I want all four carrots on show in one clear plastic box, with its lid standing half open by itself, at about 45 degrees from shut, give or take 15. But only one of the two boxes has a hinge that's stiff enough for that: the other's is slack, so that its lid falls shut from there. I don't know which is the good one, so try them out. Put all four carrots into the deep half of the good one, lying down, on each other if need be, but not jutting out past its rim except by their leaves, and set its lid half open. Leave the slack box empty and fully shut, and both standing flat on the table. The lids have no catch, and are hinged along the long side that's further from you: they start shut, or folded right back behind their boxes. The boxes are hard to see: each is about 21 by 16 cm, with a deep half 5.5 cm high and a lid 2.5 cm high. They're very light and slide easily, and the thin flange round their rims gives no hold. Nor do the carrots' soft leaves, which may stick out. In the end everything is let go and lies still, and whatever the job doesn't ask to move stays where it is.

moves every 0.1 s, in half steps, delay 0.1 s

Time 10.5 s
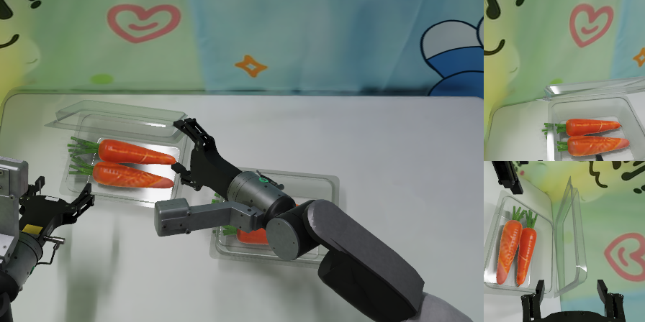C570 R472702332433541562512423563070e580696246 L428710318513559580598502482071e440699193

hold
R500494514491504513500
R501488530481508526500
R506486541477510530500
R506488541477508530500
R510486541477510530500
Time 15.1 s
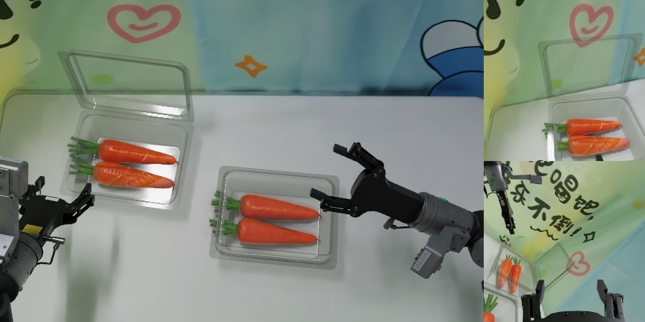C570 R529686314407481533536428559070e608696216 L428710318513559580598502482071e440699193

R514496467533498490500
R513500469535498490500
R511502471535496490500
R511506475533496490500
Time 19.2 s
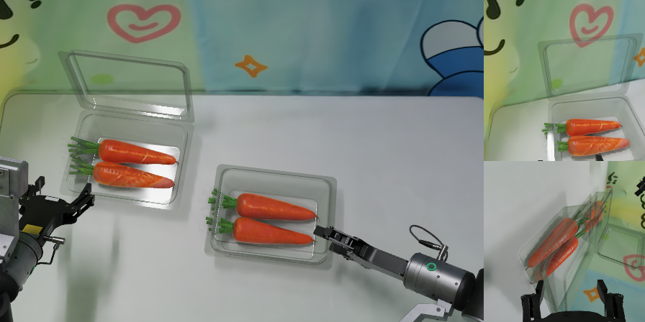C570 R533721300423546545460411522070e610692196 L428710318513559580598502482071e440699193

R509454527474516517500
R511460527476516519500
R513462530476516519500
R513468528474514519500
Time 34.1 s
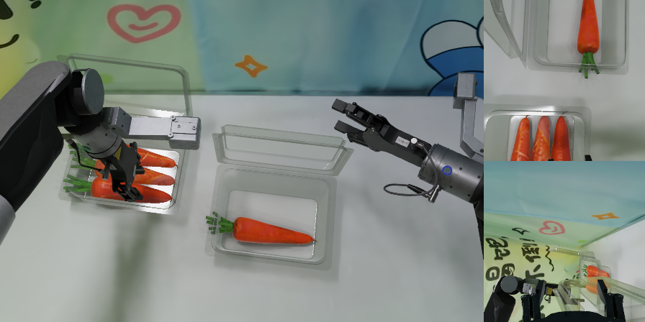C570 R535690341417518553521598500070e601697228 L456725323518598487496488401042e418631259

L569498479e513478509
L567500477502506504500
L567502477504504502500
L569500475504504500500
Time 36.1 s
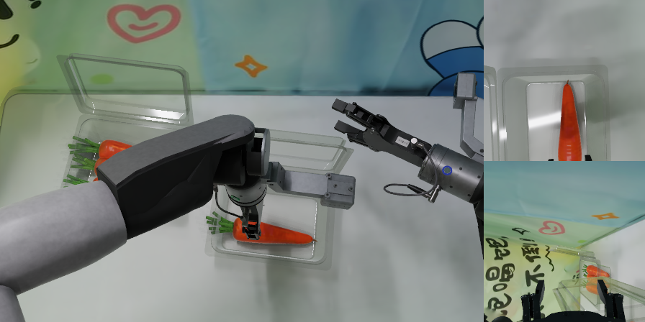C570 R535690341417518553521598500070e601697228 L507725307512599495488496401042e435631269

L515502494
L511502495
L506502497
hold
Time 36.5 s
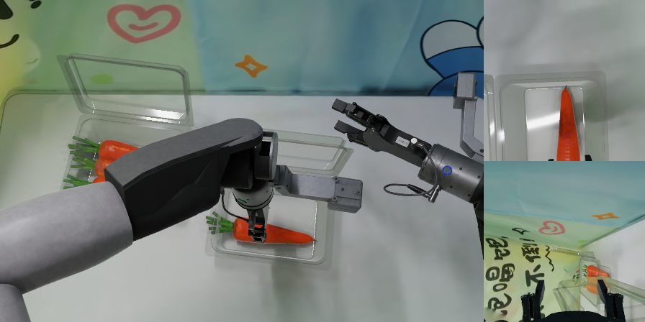C570 R535690341417518553521598500070e601697228 L508726307512599495488496401042e436632270

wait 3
L502524498
L504548496
L505562492
L505562492
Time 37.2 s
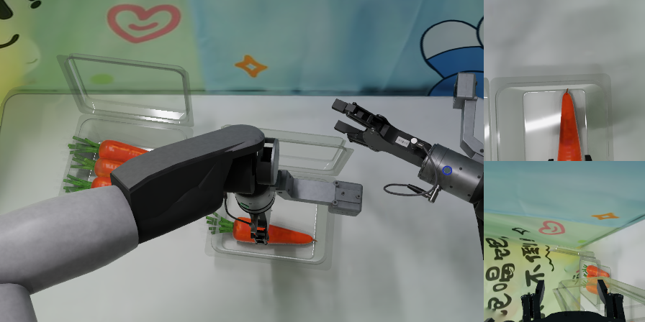C570 R535690341417518553521598500070e601697228 L510733306513599495488496401042e437636270

L503554494
L501548494
L500538496
L500530496
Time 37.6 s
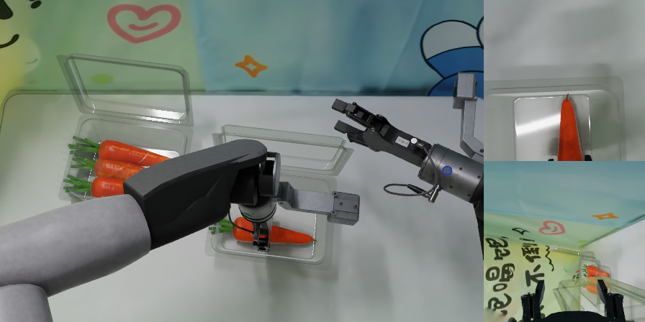C570 R535690341417518553521598500070e601697228 L511742305513599494488496401042e440641271

L500516498500502502473
L498508500500502502473
L498502500500500500484e498508498
L496502500500500500486
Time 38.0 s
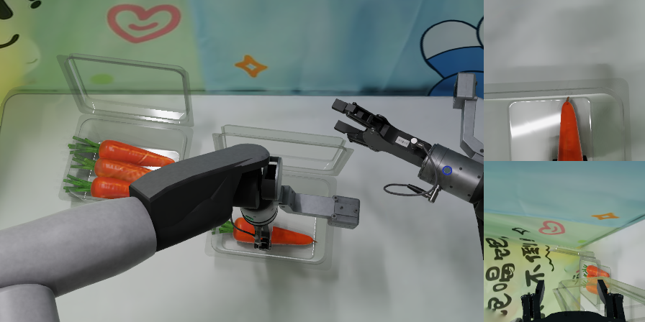C570 R535690341417518553521598500070e601697228 L511744305512599495488496401030e441643271

L496502498500500500486
L496502498500500502486
L496476498
L498448500
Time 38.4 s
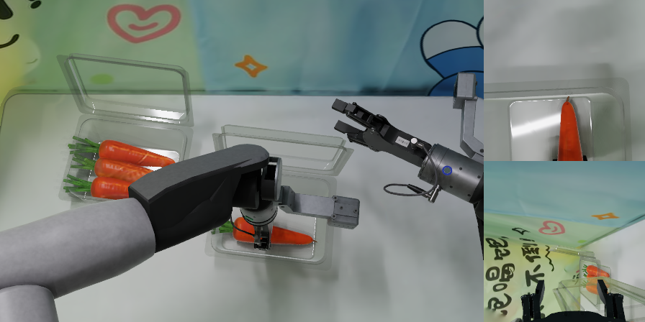C570 R535690341417518553521598500070e601697228 L510743304511599494488495401030e440642270

L501430506
L503428508
L501428506
L501428506
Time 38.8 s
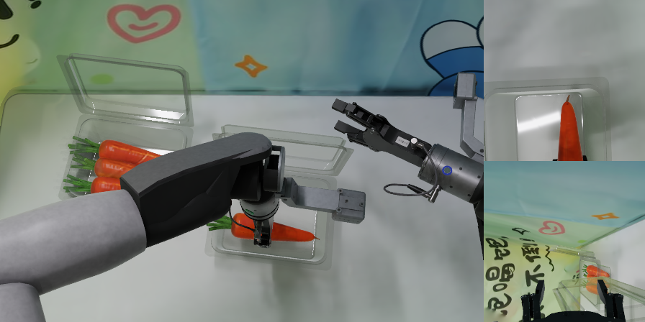C570 R535690341417518553521598500070e601697228 L510732304511599494488495401030e438636270

L501454506e488486497
L501482506e494502497
hold
hold
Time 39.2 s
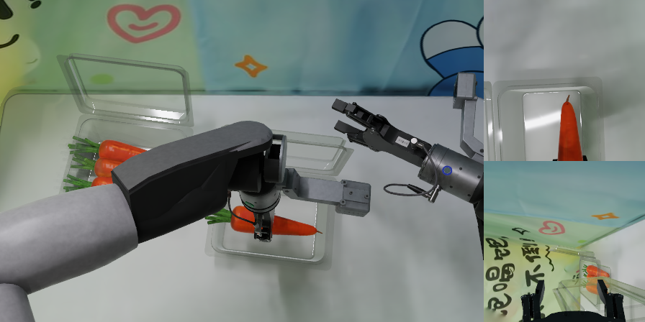C570 R535690341417518553521598500070e601697228 L510724305511599494488496401030e436633270

hold
hold
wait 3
L472498513510508501490
L445496526522514502490
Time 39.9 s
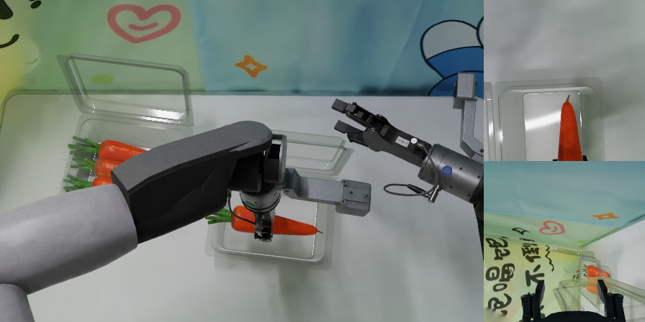C570 R535690341417518553521598500070e601697228 L509724306512599497485499401030e434632269

L443496526520512502490
L443496524520512504490
L436496531524514505490
L445496524520512504490
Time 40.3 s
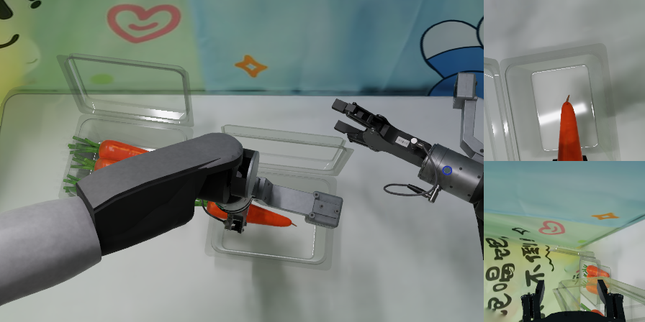C570 R535690341417518553521598500070e601697228 L497723312510599512475515404030e426630264

L445496526514508502490
L440496532512506499490e459500469
L434496537512504499490e459504467
L440498534506500499490
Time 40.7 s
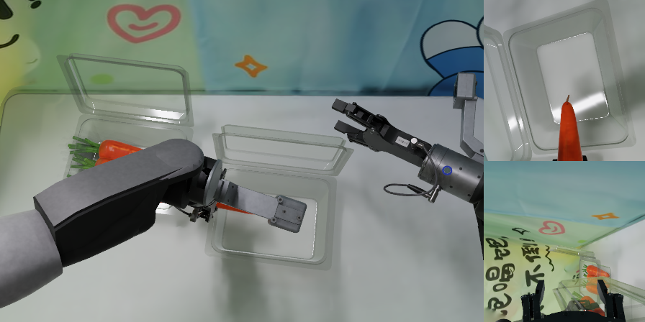C570 R535690341417518553521598500070e601697228 L487723318510597521470523407030e419628259

L440498538500496498490
L435498543500494498490
L452496533
L454500531500498496490
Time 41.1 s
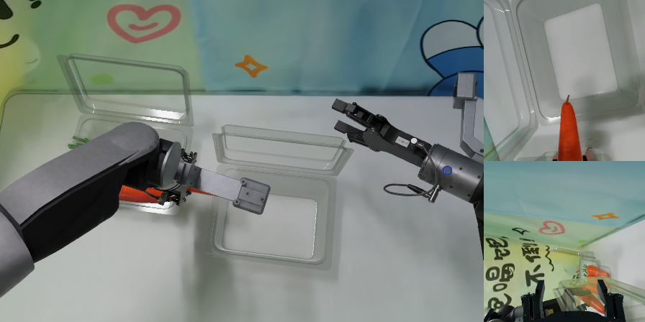C570 R535690341417518553521598500070e601697228 L475722325512597522472525407030e414629255

L449502541499498494490
L435506547496494496490
L456504531
L460506534496498496490e502518502
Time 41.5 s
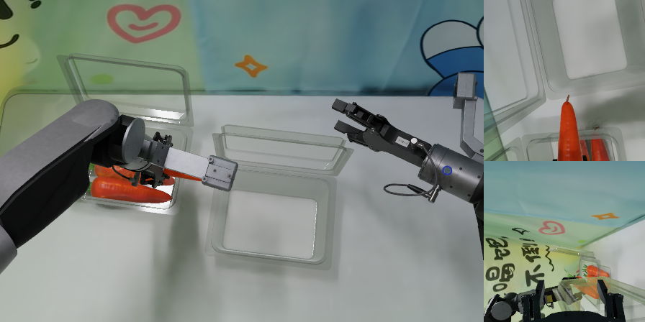C570 R535690341417518553521598500070e601697228 L466723332515597521473524407030e413630255

L455510541495500491490e507524507
L444512550495496491490
L462508534497496494490
L466516535497498494490
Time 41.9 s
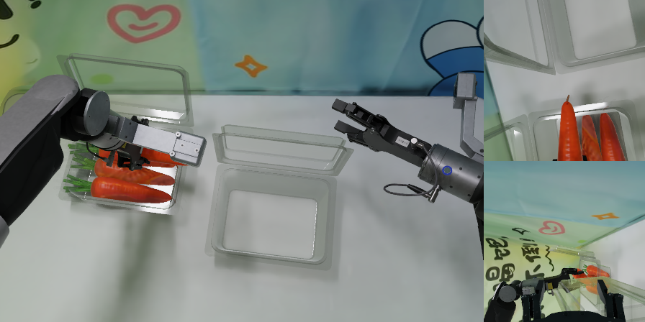C570 R535690341417518553521598500070e601697228 L457724339520596518475522406030e415633256

L459528540495500491490
L460526536494498495490
L478532520
L495538511
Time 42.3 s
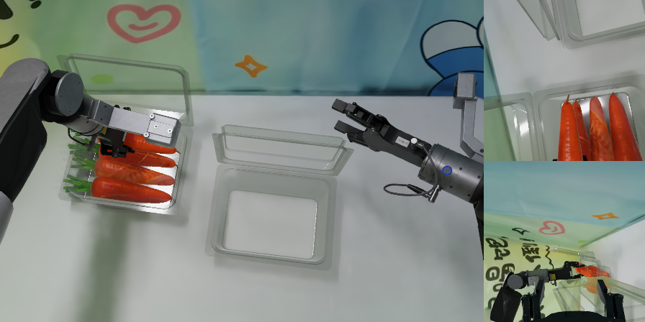C570 R535690341417518553521598500070e601697228 L449730346524596514476520405030e421639260

L500544504
L502546500
L502530498500500500514
L500512498500500500511
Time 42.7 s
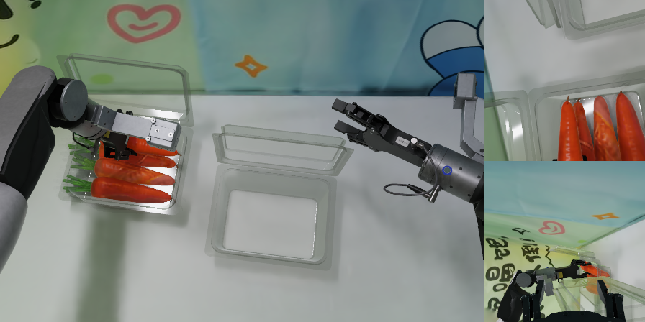C570 R535690341417518553521598500070e601697228 L449737347524596515477520405032e423642262

L498502500500500500508
hold
hold
hold
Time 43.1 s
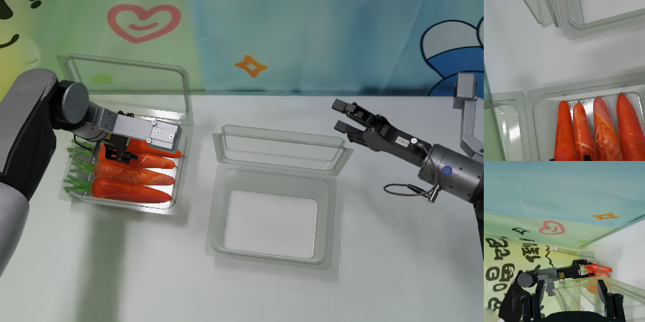C570 R535690341417518553521598500070e601697228 L449737347524596515477521405039e423642262

L498474500
L498446500
L502428504
L503424506
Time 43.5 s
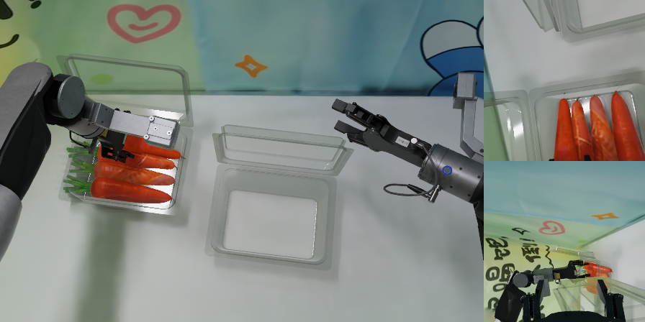C570 R535690341417518553521598500070e601697228 L449732346523596514477519405040e422640261

L503452506
L503480506
L504496502
L502496502
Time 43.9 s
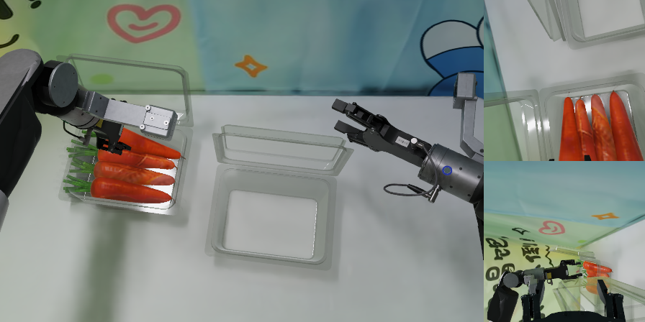C570 R535690341417518553521598500070e601697228 L449724346524596514476520405040e420636260

L502496502
L502496502
L504496502
L502496502
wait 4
R498498486504502500500 L472490497500498504500
R495498469508506501500 L442480494499494506500
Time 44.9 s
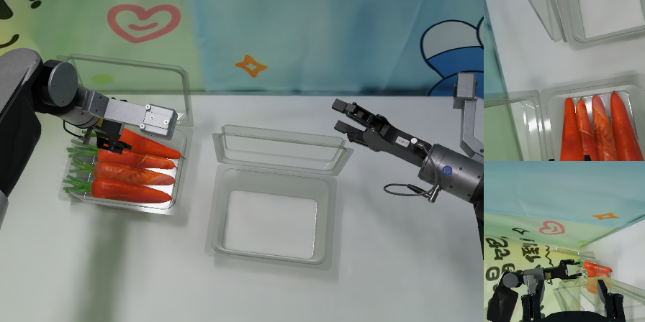C570 R535690340418517554521598501070e601698226 L448723346524596515477520405040e419635259

R492500461508506501500 L431480490497494508500
R492502459508504501500 L433482489497494508500
R494502459510504501500 L431480490497492508500
R494504461508504501500 L431480490497494508500
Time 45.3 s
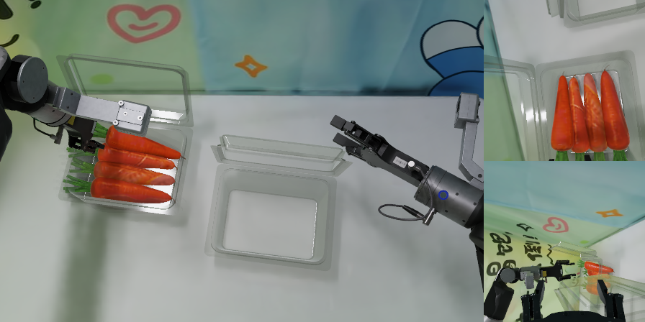C570 R534689333419513558521597507070e600699218 L436719345519597514480518404040e416633257

R494504461508504503500 L430478492499494508500
R494504461510504503500 L427478490499492510500
R496508461510502501500e503496452 L431480490497494508500
R496510463508502499500e505494454 L435480491497494508500
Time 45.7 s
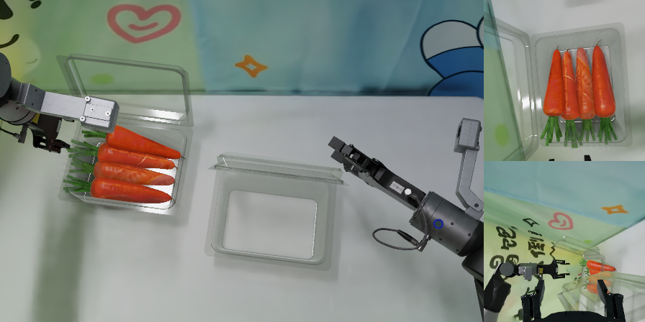C570 R533690325421507561520597515070e599700206 L421714343513598514483516403040e413630254

R496514465506502497500 L437482491497494508500
R493512469506502499500 L445484492497494506500
R495508475 L454488493497494506500
R496506485 L472494495e502484500
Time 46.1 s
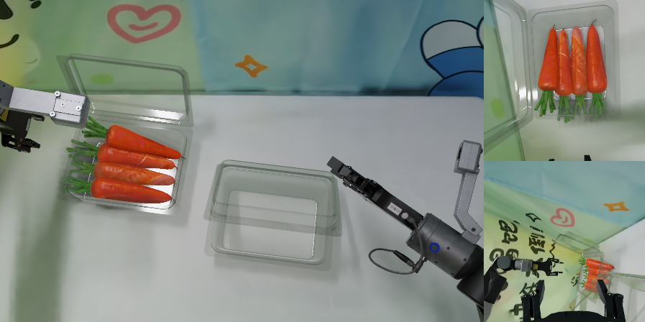C570 R532692319422506562522596519070e600699200 L411710342508599513487514402040e412629254

R502494500502500500500 L488500497e504482502
R507484507 L494500499
R509480511
R509482509
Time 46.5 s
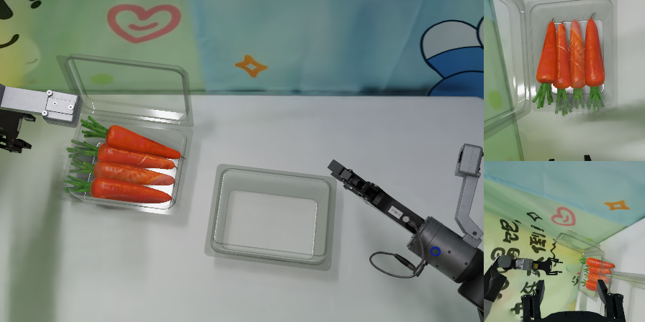C570 R533690319422505562522596519070e600698199 L409710341508599513487513402040e413627254

R507484509
R507486509
R505486507502502498500
R505488507 Le504484502
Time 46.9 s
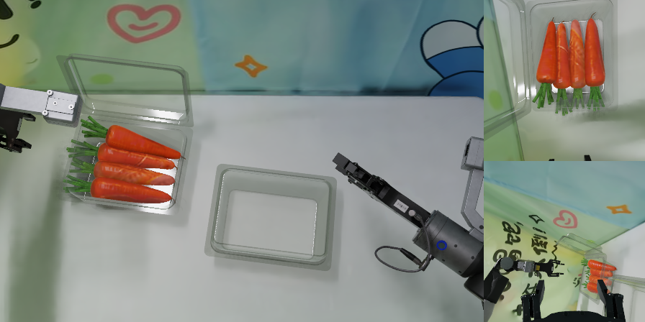C570 R534688321422506563523595520070e600699201 L409710341508599512487513402040e413626254

R505490507 Le504482502
R504492504 L494498499
R502496502
hold
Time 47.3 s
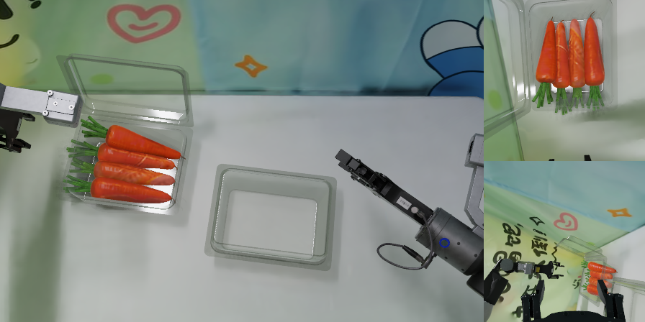C570 R535687321423505563523595520070e601699202 L409710342507599512487513402040e414625254

hold
hold
hold
hold
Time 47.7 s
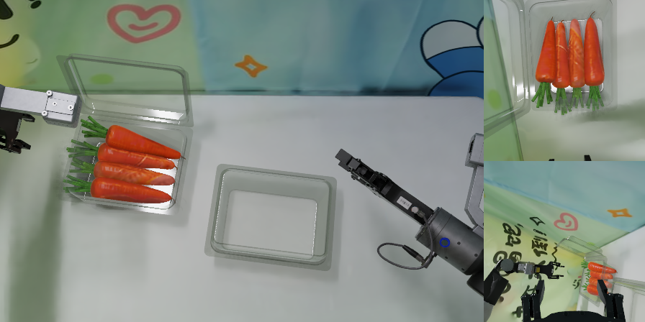C570 R535686322423505563523595520070e601699202 L409710341507599512487513402040e414625254

hold
hold
R474506513511496489500
R449512529521494476500
R457506522514494485500
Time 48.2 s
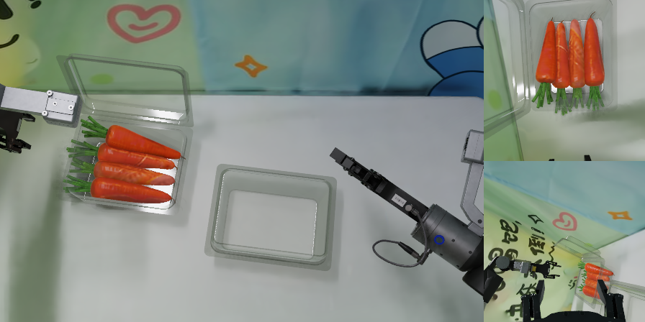C570 R530688324422508562531591527070e601699205 L409710341507599512487513402040e414625254

R457502522516494486500
R446512530523494476500
R458504520516494486500
R457504522514494485500
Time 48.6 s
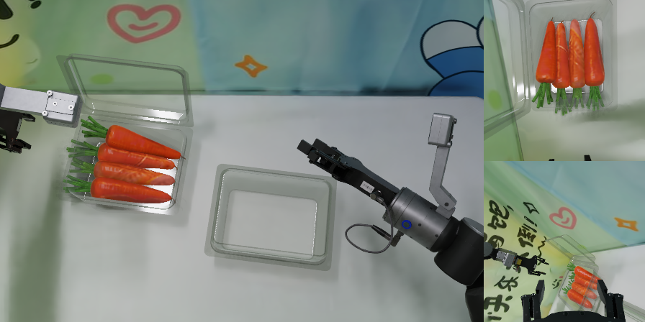C570 R522689329421510560540583539070e600699214 L409710341507599512487513402040e414625254

R446514530521494476500
R458504520516494486500
R458504520516494486500
R446514530521494476500
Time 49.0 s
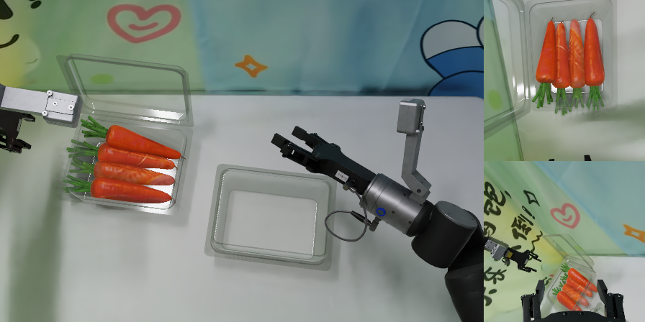C570 R514691334421513559549571550070e599699223 L409710341507599512487513402040e414625254

R458506520514496485500
R455502521516494486500e478500536
R444512530523494476500
R454502519513494487500
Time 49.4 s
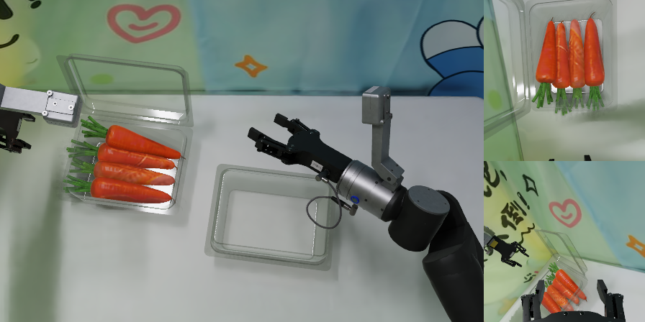C570 R504694340421518559558555561070e596698231 L409710341507599512487513402040e414625254

R454504519514494485500
R444512530523494476500
R454504519516494486500
R454504519514494485500
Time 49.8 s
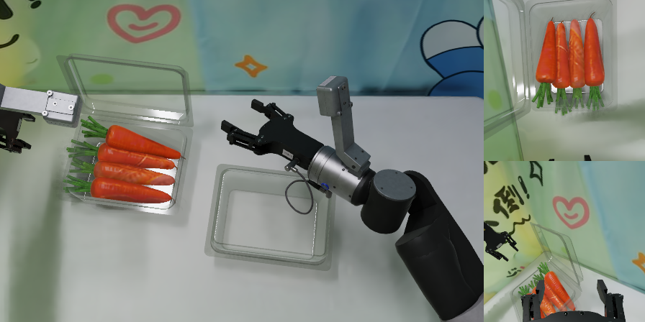C570 R496695344421520558561542568070e593696239 L409710341507599512487513402040e414625254

R445512528521494476500
R454504517516494486500
R454502519516494486500
R444514530521494476500
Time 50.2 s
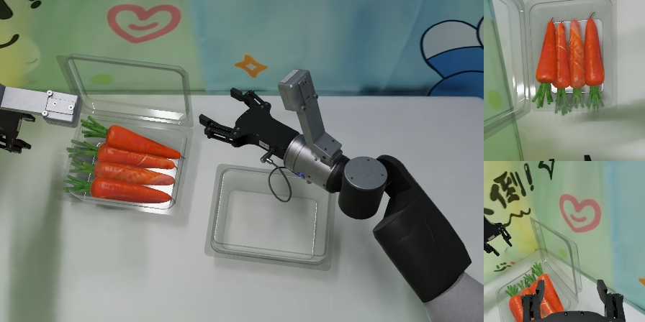C570 R488697348422523558563525574070e589694247 L409710341507599512487513402040e414625254

R456504519516494486500
R464502516507496495500
R463512522503498494500
R457510524
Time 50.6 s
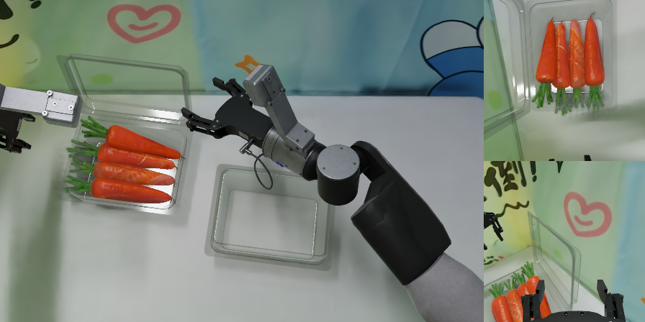C570 R479699354423526558563512577070e583690254 L409710341507599512487513402040e414625254

R459508524
R461510524
R461510522
R462510514504498498500
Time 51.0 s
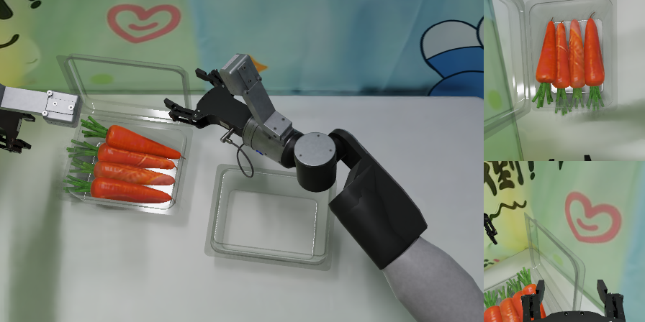C570 R472701359423526558563512577070e576688258 L409710341507599512487513402040e414625254

R461508504506498497500
R469506472515494488500
R476500447524492481500
R485508438525492477500
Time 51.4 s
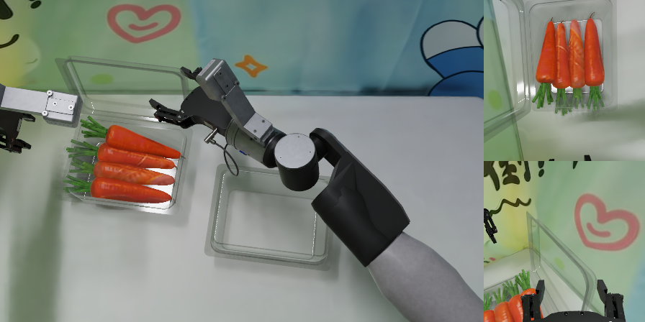C570 R466701356424525560561497579070e574687259 L409710341507599512487513402040e414625254

R490516441525492473500
R494518445525490473500
R494520447525490475500
R497526451525490473500
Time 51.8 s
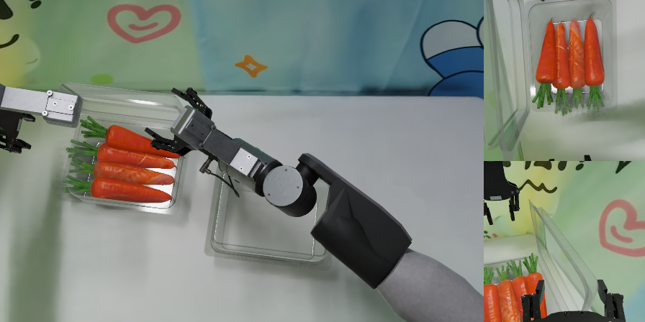C570 R465703346426528561554470579070e580688258 L409710341507599512487513402040e414625254

R497528451525488473500
R499528458525488473500
R500526462525490473500
R502528464525490473500
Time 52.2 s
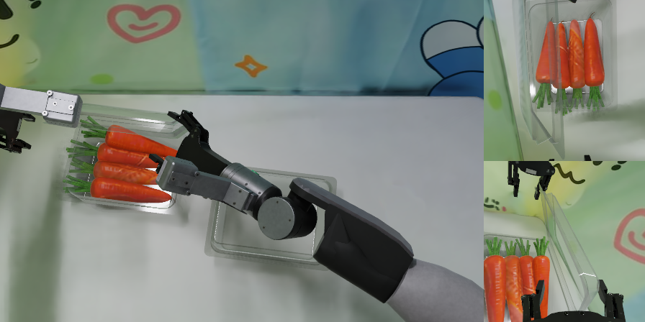C570 R465708338427532561541449576070e584687258 L409710341507599512487513402040e414625254

R502528466525488475500
R506516481520490480500
R509502491514492483500
R526482481507496491500
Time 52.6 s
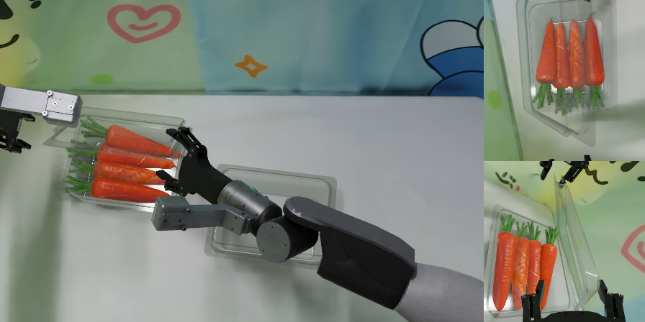C570 R467712333429534561525431568070e589685259 L409710341507599512487513402040e414625254

R542468464
R545472457
R534484467
R529456471
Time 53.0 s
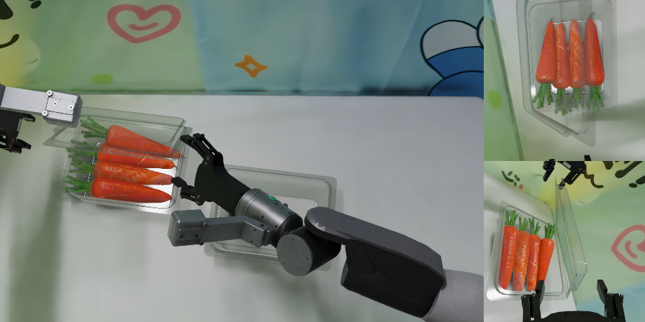C570 R474706327429534562524430567070e597683258 L409710341507599512487513402040e414625254

R534422467
R520438480
R507478495e507502493
R500504498e499508492
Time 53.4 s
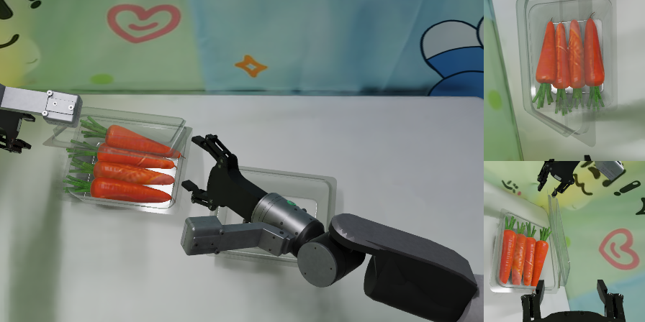C570 R479696323429534561524430567070e602681257 L409710341507599512487513402040e414625254

R498504496
R496504496
R498502496
R498502498
hold
